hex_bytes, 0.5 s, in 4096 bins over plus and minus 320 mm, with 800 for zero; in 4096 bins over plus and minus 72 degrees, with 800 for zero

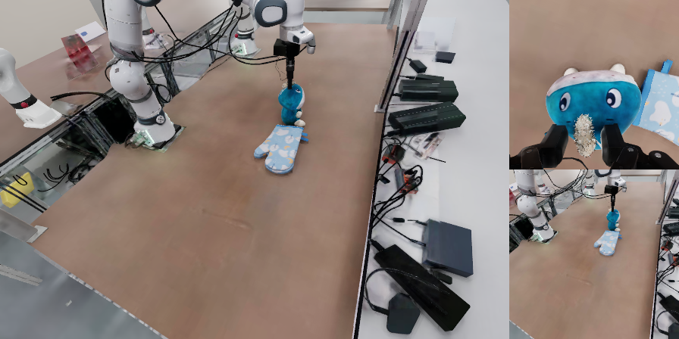R 101 538 967, -2 100 -1, -9 -1 -100, 35. Camera 730, -8 75 65, 99 11 0

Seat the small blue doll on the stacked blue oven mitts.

7FF7FF7FE800800800FF0
